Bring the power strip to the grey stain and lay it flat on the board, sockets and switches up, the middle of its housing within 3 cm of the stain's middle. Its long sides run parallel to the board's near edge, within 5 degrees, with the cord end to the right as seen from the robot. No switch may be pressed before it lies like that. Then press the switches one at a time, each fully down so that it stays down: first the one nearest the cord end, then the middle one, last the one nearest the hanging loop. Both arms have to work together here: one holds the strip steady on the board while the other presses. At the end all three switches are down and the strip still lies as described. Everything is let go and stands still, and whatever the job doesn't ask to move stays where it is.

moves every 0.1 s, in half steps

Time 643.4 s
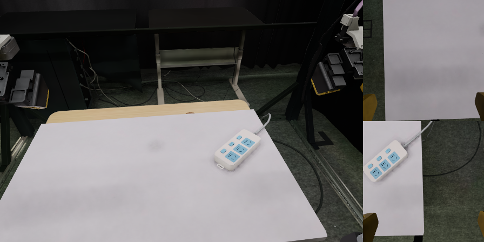C540 R580568356495590543600502509094 L420562340496588548600501507094

L521512505504506499500
L543524510508510497500
L566536516511514495500
L576532519517516494500
L575526525521514495500
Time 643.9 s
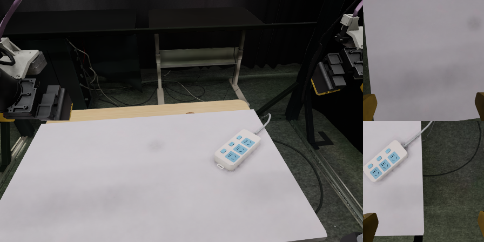C540 R580568356495590543600502509094 L431570340503587549600499497094

L549512523519508495500
L549512525521506495500
L557516528521508495500
L573528527521512493500
L553514522517508494500
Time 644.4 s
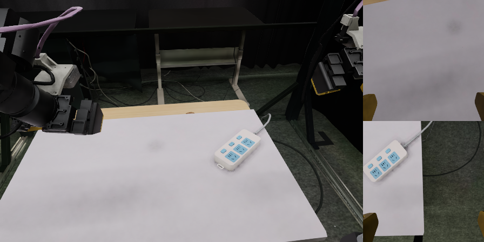C540 R580568356495590543600502509094 L444578343511583555599497486094

L551510527519506493500
L557512528521508493500
L573524529523514493500
L553514522519510495500
L553508528521508493500
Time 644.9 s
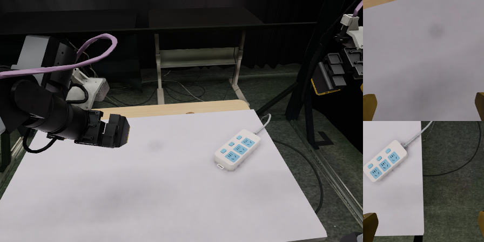C540 R580568356495590543600502509094 L455585345518579559597495477094

L558506531523508491500
L575520529523512491500
L555512522517508492500
L555510528520508491500
L560512533521508491500
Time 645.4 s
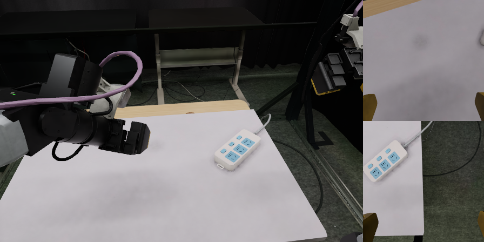C540 R580568356495590543600502509094 L467590348526572564595495468094

L576528533521514491500
L559520527515510494500
L558514531517510492500
L564510533521510491500
L578522531522514489500
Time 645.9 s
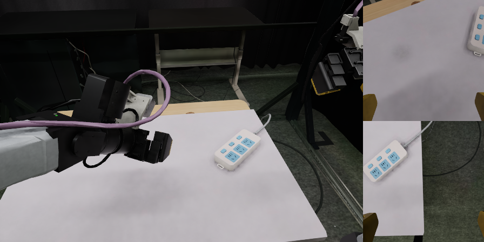C540 R580568356495590543600502509094 L479597351534567566591495458094

L559518523518510490500
L559514527520510491500
L566508530522510489500
L582518532524514489500
L561514523518512490500
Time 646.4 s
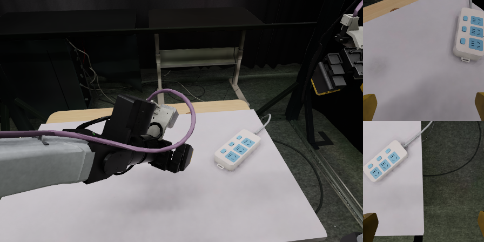C540 R580568356495590543600502509094 L492606354542562566586495450094

L559512525520512491500
L567506528522514489500
L585518526524518489500
L566516517517514492500
L564510519520516491500
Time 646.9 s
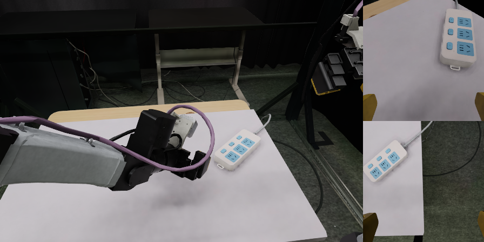C540 R580568356495590543600502509094 L503613357549556567582496443094

L570506522524516489500
L579514523524518489500
L570510518520518491500
L564492521520516489500
L561474527522514487500
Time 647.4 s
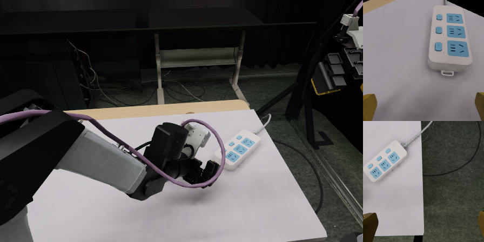C540 R580568356495590543600502509094 L512621359555552566577499437094

L563476523522514487500
L556486516518514490500
L547490511515512492500
L539488512513510492500
L537486511513510492500
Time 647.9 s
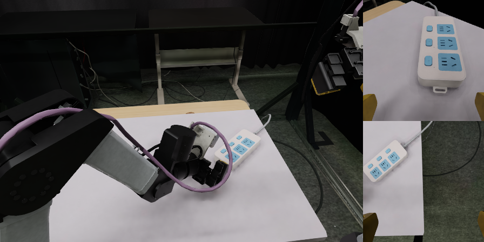C540 R580568356495590543600502509094 L518622361560546566574500433094

L537486509511510493500
L537488509511510493500
L537490507511510493500
L529490506509508495500
L524488503507506495500
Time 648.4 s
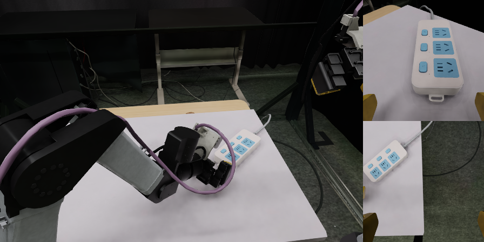C540 R580568356495590543600502509094 L521623362562544565572501431094

L520484503507506495500
L520484505507506495500
L520484505507506495500
L520486505507506497500
L516488502505504497500
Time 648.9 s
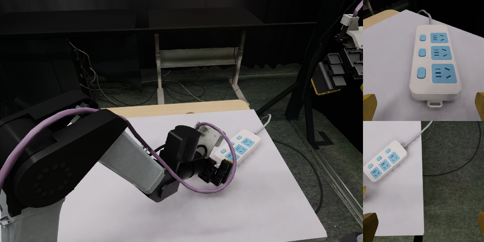C540 R580568356495590543600502509094 L523621362563541565571501430094

L510494499
L504500499
hold
hold
hold
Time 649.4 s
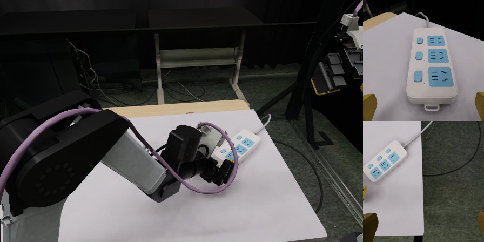C540 R580568356495590543600502509094 L524621362564540565571501429094

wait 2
L508512499500502498500
L516526498
L526540504502502498500
L529546508
L528538518
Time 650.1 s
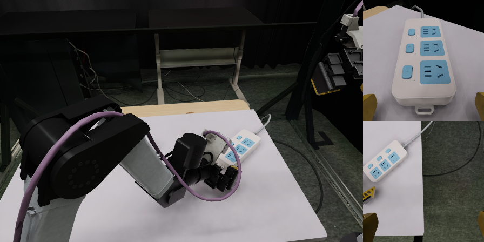C540 R580568356495590543600502509094 L528629362566541563569501428094

L523528525
L520516527503498494500
L519512525
L510506516502498498492
L503504508500498498492
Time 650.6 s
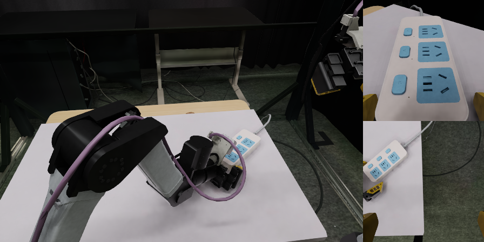C540 R580568356495590543600502509094 L532633366566539564569501428089

L498502502500498500495
L496502501
L496502501
L496502501
L496502501500498500471
L498502502500498500471
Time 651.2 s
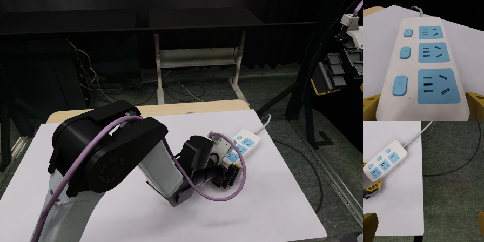C540 R580568356495590543600502509094 L532632366566539564569501428072

L498502502498498500484
L498504500498500500490
L498504500498500500490
L498504500498500500490
L498494500
L498488500
L498472500
L498456500
L498456500
L498460500
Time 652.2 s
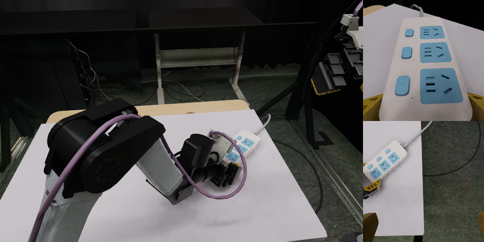C540 R580568356495590543600502509094 L532632366566541564569501428069

L500462502
L502464502
L502464502
L502464502
L502466502
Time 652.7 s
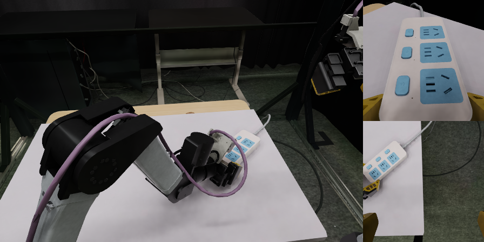C540 R580568356495590543600502509094 L532631366565542563569501428069

L503468505505500495490
L505472505507500493490
L505476505507500493490
L507478505507500493490
L505478505507500493490
L505478505507500495490
L505480507507500495490
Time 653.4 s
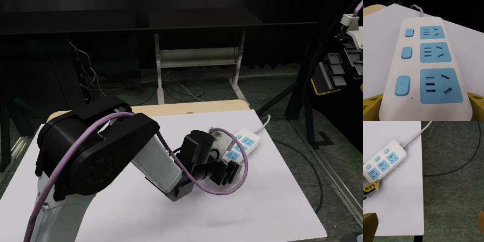C540 R580568356495590543600502509094 L532630366565542563569501428069

L505480505505500495490
L503484505505500497490
L504488503
L502492502
L502496502
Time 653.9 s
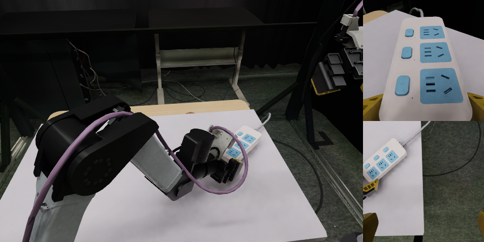C540 R580568356495590543600502509094 L532628366566540564569501428069

hold
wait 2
R481510507497500504494 L477500507500506500490
R460520514495502509494 L454500514500512500490
R440532524492502513486 L429502516500520500490
R431540531488504516489 L410506520502524502490
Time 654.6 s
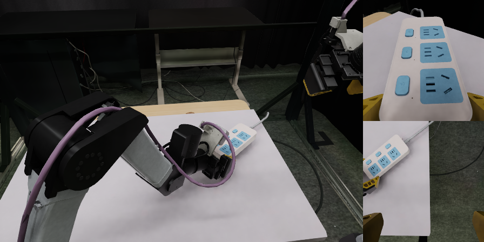C540 R574570357491591540599505510081 L525626369569539561566500425069

R430542537487508518494 L409510513501530504490
R430540537489510519489 L419512503501536504490
R426540536491510521489 L426512492499540504490
R425540534491510521494 L429518486497542504490
R422540535491510523489 L428524482493544505490
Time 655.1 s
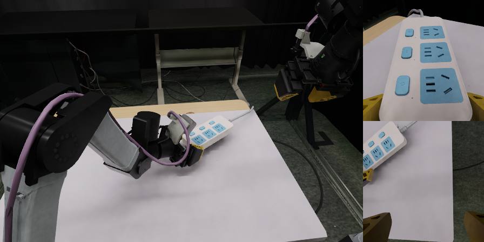C540 R560578363483593533599515507066 L506624377576536554557503418069

R420540537489508523489 L426528479491544505490
R418540535489508523494 L428526482489544505490
R416540537489508523489 L434520484492544503490
R414540534488508525489 L436522483490544503490
R419538533489508523494 L441530473486544500490
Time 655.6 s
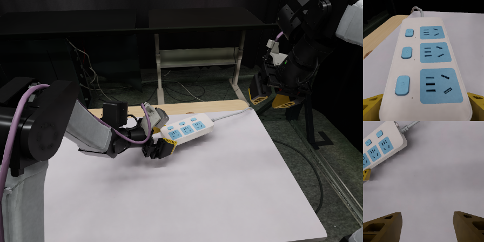C540 R545586369474593527596526503048 L488622382582536543543509410069

R416538535488506525489 L448540466480540499490
R414538534488506525490 L455550459476538499490
R416534535491506523494 L462560454470536498490
R412532534491506523489 L464564453466534495490
R410528536490506525489 L465562451465532493490
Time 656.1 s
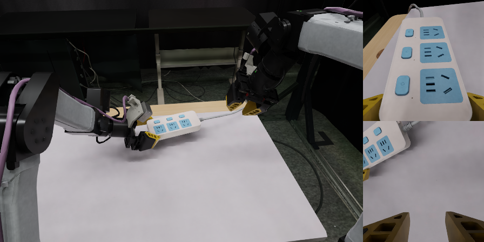C540 R531595374465592520593536497030 L477621387585540534530516406069

R412524538492506525494 L467558447465530491490
R411524540492504525489 L469554445463528489490
R411524540492504525489 L472550441462528486490
R412524538492504525494 L474548442462526482490
R410526536490504525491 L476546438460524482490
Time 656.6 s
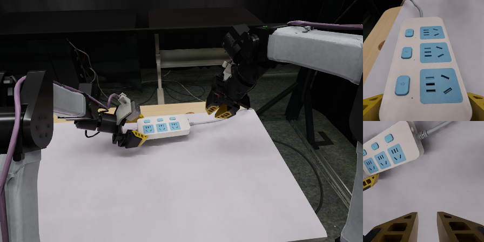C540 R516602381455588515588547492015 L468622389586544526519520404069

R408526535490504525491 L479546436458524480490
R410524534490504525495 L483542435457522478490
R411530532491504523492 L489544434457518476490
R413534530491502521492 L494546430455512475490
R419534529493502519500 L500546431453510475490
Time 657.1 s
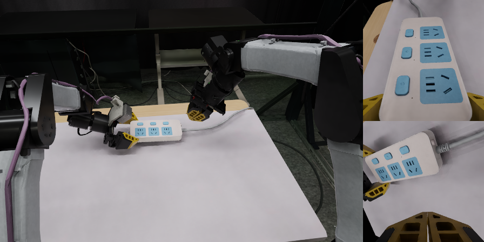C540 R502610386446584511583555486000 L462626390586547519510521403069

R438522522496502516500 L505538438455506473490
R449520517498502512500 L510536441457504474490
R455516516501500510500 L512534441457502474490
R455518518501500508500 L514536441455502473490
R458522512501498506500 L514538441455502473490
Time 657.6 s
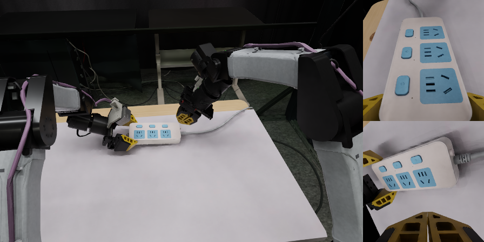C540 R494615389443582510580558485000 L462628389587547517508521403069

R464522509 L514540441455502473490
R469518508 L512540443455502473490
R472514510 L512540443455500475490
R474514510 L512540443455500475490
R474516510 L512542443455500477490
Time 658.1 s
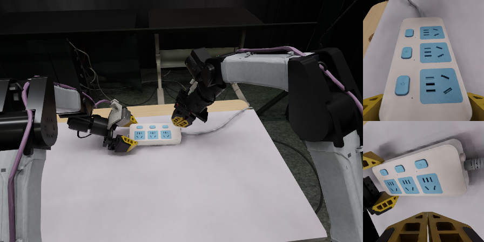C540 R491618390442581510580559485000 L462628389587546517507522403069

R475516509 L512542443455500477490
R479512507 L512542443455500477490
R483508506 L512542441455500477490
R485504504 L512542441455500477490
R487504504 L512542441453500477490
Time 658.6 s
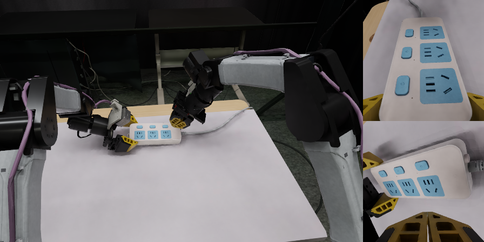C540 R490619390442581510579559485000 L462628390588545517507522403069

R487504504 L512542441453500477490
R489504505 L510540441454500479490
R492504501 L510530447460500486490
R496502499 L506520454467502493490
L505514464474502498490
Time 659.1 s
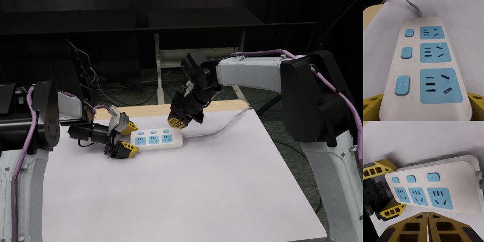C540 R488620391441580510579559485000 L463632386592538512509510401069

L504512472478502501490
L501510478482500501490
L500508484486500502490
L499508490492500503490
L499508494493500503490
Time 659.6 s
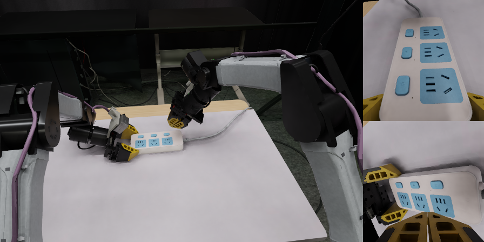C540 R488620391441580510579559486000 L463632383592537509509502400069

L501506496
L500506498
L498506500
L498506500
L498506500
L500506500
L498506500
L498506500
L498506500
L500506500
L498504500
R493510505 L498504500
R486522510 L498504500
R473540520 L500504500
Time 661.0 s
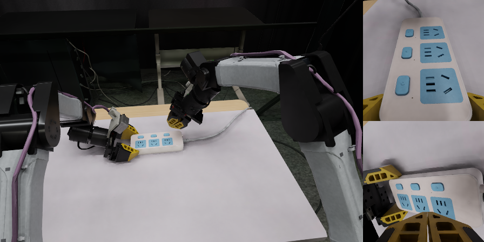C540 R487621392441580510579560485000 L463632383592537509509501400069

R462554527
R469552522
R482544512
R497534508
R503534507
